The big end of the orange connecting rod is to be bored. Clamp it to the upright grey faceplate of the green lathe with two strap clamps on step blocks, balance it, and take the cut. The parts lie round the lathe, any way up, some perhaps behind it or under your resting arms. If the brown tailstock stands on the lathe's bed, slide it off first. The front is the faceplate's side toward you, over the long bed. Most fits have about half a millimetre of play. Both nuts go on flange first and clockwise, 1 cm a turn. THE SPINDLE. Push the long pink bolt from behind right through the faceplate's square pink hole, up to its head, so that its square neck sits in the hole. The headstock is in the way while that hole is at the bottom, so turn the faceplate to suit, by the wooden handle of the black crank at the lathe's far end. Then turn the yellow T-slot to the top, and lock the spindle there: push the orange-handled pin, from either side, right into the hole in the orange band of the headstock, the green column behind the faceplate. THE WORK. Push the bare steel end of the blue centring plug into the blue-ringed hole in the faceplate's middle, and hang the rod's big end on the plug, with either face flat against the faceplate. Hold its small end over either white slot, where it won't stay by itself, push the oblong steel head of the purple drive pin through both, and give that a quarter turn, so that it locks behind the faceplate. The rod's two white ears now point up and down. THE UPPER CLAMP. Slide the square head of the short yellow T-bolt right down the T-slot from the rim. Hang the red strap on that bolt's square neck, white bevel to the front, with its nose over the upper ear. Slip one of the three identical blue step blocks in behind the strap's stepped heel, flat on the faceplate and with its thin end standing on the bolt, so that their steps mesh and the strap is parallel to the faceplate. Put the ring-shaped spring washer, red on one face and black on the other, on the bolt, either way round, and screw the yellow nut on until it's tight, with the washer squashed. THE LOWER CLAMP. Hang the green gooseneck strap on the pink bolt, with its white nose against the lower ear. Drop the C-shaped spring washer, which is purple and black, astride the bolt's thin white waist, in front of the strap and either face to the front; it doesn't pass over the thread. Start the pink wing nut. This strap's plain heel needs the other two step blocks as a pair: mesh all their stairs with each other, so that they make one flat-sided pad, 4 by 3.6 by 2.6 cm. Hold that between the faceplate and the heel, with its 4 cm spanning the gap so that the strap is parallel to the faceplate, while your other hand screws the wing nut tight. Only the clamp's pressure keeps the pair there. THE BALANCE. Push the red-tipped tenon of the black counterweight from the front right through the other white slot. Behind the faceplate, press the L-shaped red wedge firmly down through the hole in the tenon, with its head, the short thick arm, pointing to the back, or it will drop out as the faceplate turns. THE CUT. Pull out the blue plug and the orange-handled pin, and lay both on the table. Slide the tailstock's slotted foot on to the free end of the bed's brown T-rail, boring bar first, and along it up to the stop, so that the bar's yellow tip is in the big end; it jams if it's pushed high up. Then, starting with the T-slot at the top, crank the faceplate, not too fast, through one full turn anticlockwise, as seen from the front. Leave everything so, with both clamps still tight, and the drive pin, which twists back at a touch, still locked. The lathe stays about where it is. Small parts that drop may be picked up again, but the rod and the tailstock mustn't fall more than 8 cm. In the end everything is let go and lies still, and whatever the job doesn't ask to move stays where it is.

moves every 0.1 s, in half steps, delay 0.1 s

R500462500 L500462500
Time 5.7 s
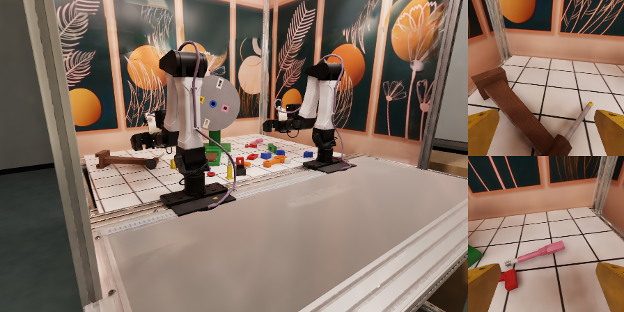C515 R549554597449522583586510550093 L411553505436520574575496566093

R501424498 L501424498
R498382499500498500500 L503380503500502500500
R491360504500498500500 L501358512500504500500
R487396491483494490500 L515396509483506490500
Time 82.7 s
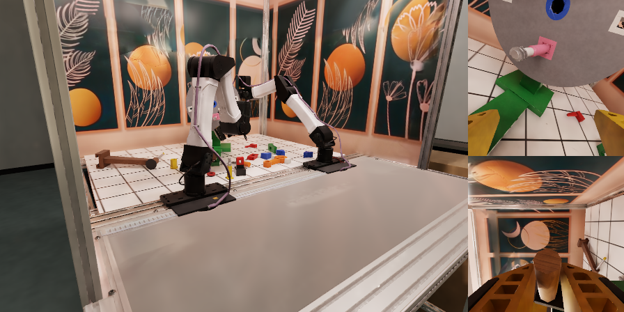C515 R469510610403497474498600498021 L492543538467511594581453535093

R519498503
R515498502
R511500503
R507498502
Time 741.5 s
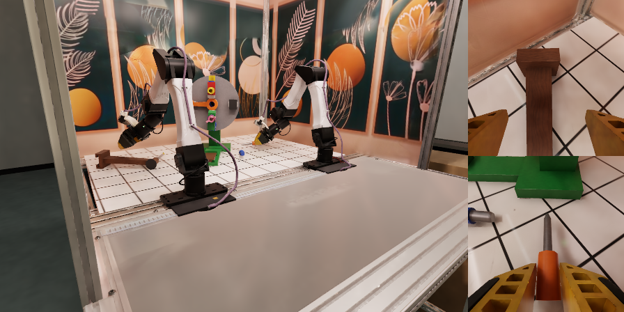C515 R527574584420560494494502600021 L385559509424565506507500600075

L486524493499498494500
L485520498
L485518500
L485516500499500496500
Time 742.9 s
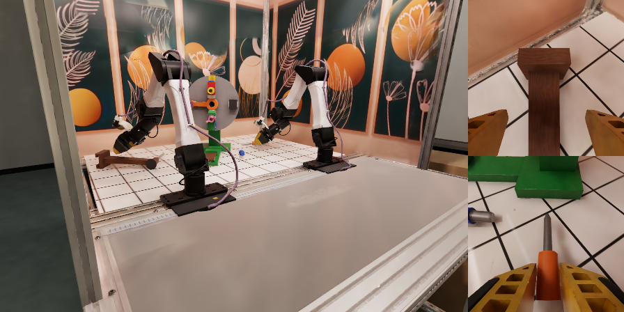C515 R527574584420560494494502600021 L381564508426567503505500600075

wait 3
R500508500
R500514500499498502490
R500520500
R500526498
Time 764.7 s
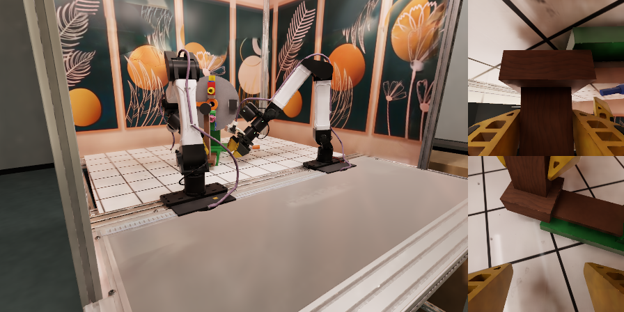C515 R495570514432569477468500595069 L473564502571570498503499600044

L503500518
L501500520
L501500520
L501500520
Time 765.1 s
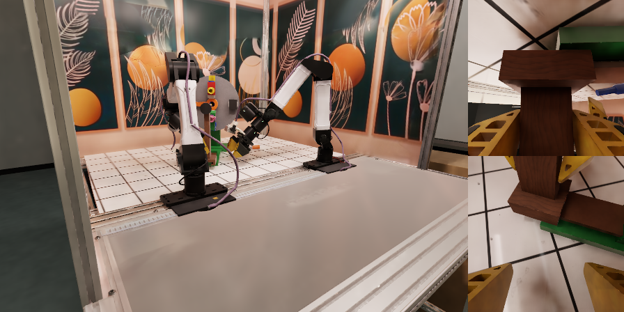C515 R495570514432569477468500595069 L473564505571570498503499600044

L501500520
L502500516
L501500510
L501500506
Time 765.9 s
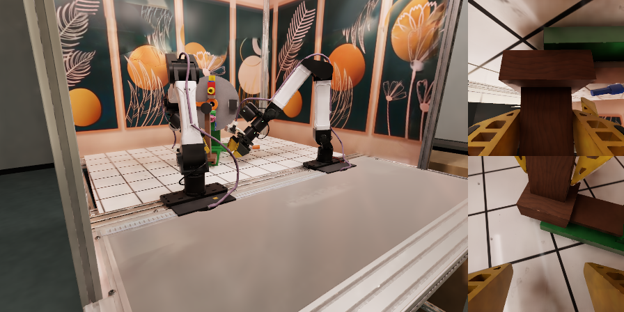C515 R495570514432569477468500595069 L473564508571570498503500600044

L502502514
L500502516
L500502516
L500502516
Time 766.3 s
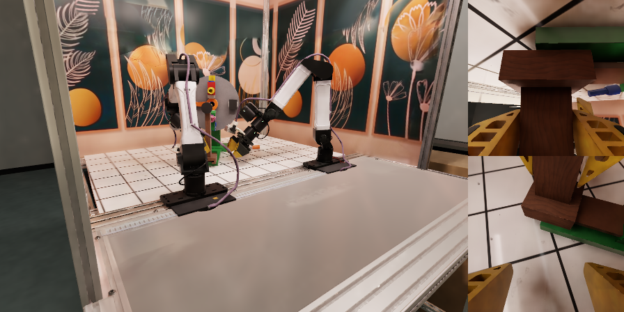C515 R495570514432569477468500595069 L473564510571571498502501600044

L500502516
L500502516
L500502516
L500502515
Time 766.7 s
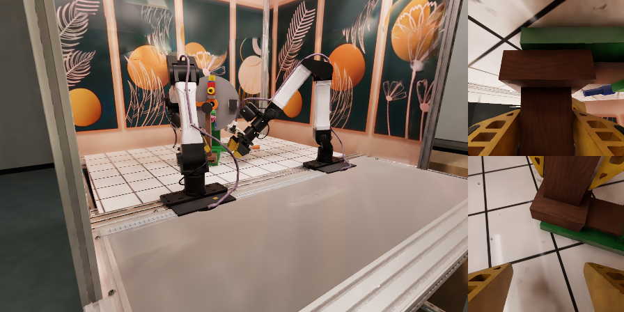C515 R495570514432569477468500595069 L473564513571571498502500600044

L500502515
L500502515
L500502515
L500502515
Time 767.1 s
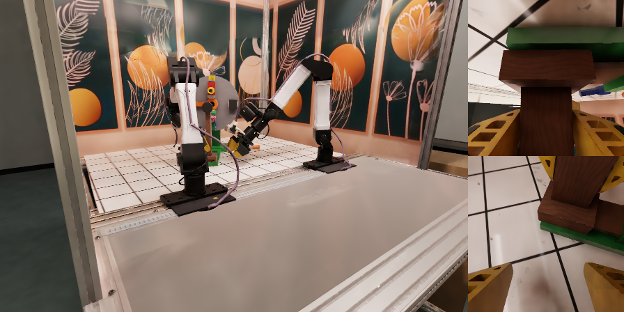C515 R495570514432569477468500595069 L473564515571571498502500600044

L500502516
L500502515
L500502516
L500502515
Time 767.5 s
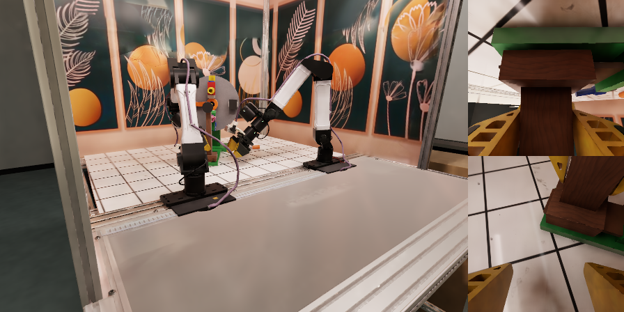C515 R495570514432569477468500595069 L473564518571571498502500600044

L500502515
L500502515
L500502515
L500502515
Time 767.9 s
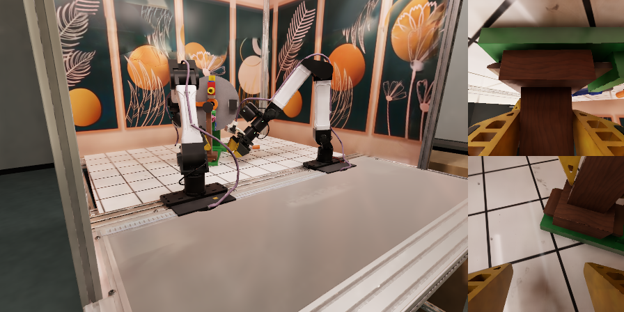C515 R495570514432569477468500595069 L473564521571571498502500600044

L500502516
L500504516
L499504513
L499504513
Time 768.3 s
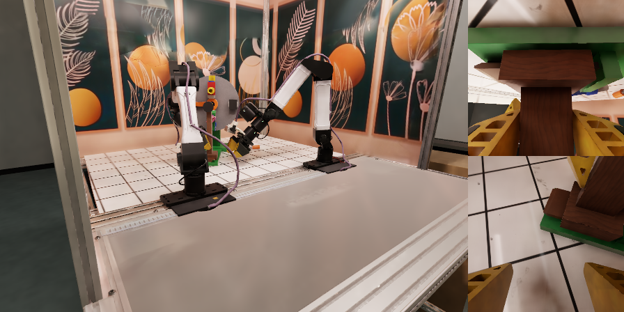C515 R495570514432569477468500595069 L474564523571571498502500600044

L499504513
L499504513
L499504513
L500504506
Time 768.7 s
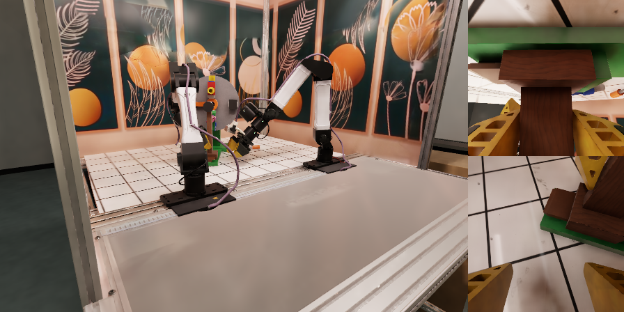C515 R495570514432569477468500595069 L474564525571570498502501600044

L500504506
L500504506
L500504506
L500504506
L500504506
L500504506
L500504506
R504470507493502504500 L500504506502500501530
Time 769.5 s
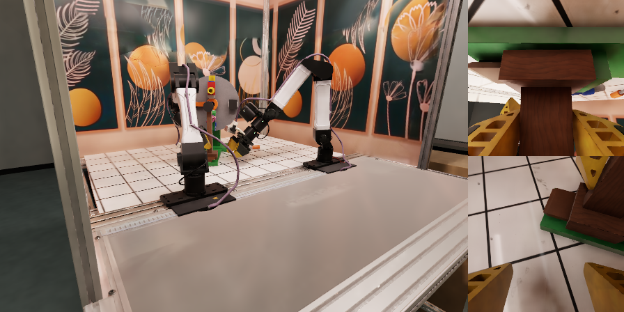C515 R495570514432569477468500595069 L474564525571570498502501600044

R507440513484504508500 L500504506502500501530
R508430515482504511500 L499506504500500502520
R507406519480506518500 L489506499
R509394520478506520500 L483504498
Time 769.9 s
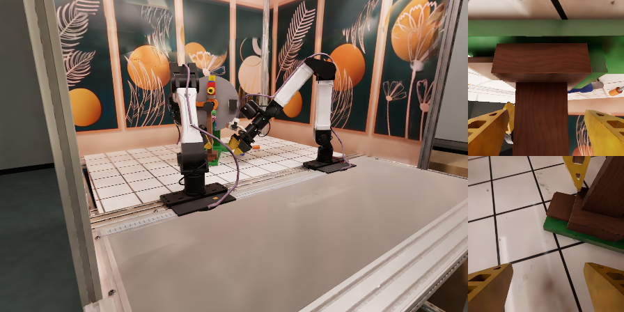C515 R496566514431567473468506595069 L474564526572570499501501600073

R513388519476506519500 L479498497
R510412516481504515500 L480500495
R512410514481504515500 L481498490
R514406515480504518500 L479498489
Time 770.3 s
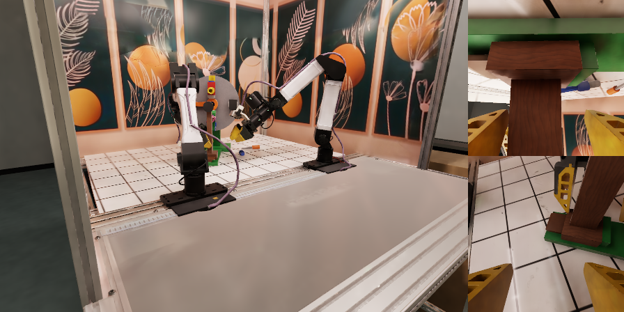C515 R498554516426559469470513595069 L474563527572570499501500600073

R520388520476506521500 L474496488
R511402518482504519500 L474498488
R512400515482504519500 L474500488
R518402514480502518500 L474500486
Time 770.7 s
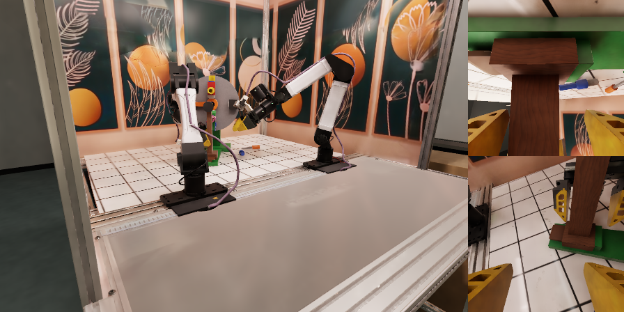C515 R500544518421551465472521594069 L473561528572570499501500600073

R528390520478504520500 L474498486
R520404515484504519500 L476500486
R520400513484504519500 L474500488499500504500
R524402514482504517500 L472500489
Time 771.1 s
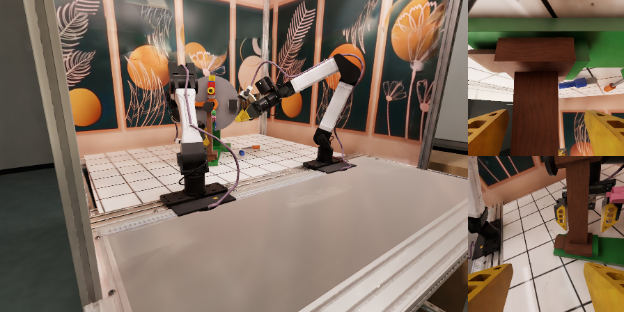C515 R503533520418542462472528592069 L472560528572569499501500600073

R531390523480506518500 L470498489
R523406517486504516500 L473498490
R522402515484504517500 L470500487
R525406518481504515500 L467502484499504504500
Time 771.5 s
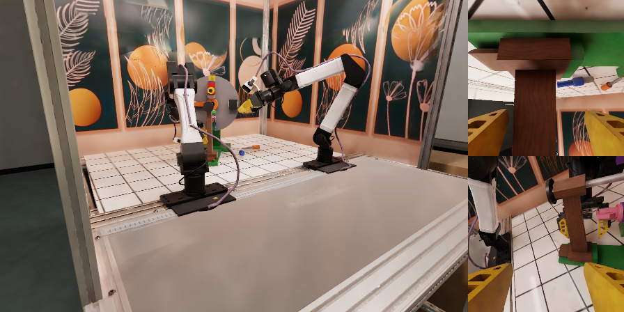C515 R506522523414534461473535590069 L470558528572569501500499600073

R532394527477506516500 L461502483500504506500
R526408520486506516500 L465504484500504506500
R523406519484504517500 L460506473506506509500
R521406526481506513500 L453508460513510511500
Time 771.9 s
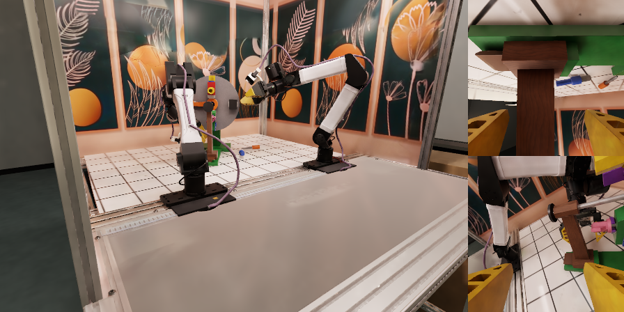C515 R508511527411526461475543587069 L467557528572569502500498600073

R521394540477508514500 L443508448518512514500
R515390550474510513500 L447492454529512515500
R508400556472508511500 L453468469540512521500
R501410562471508507500 L460454481549512523500
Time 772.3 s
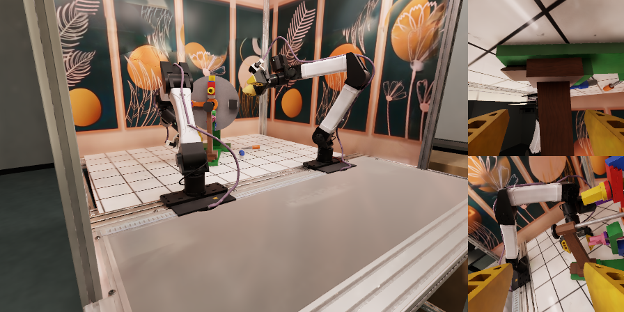C515 R510499533408517463477552582069 L462560522573569502501496600073

R493422570470508506500 L464450487551510522505
R488424575471510507500 L464454489549510523505
R487426578473510507500 L465454491549508521500
R484436583473508507500 L467452494551508520500
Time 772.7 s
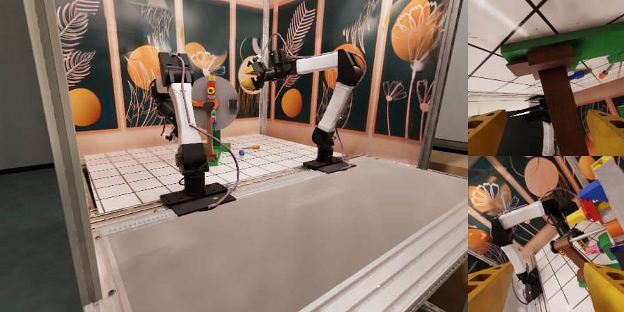C515 R507490546407511466483569570069 L459552519568572514506476597078

R483442587475508506500 L469448493551506520500
R482448589475508506500 L472446495552506518500
R491456560485506506500 L475458498541506516500
R491460562485504506500 L477458498541506516500
